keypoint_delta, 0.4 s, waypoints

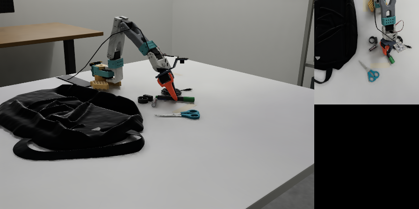R 60 378 1120, 45 85 -27, 20 20 96, 14. Camera 393, 0 34 94, 100 0 0

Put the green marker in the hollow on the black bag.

R502467493492510520485504493
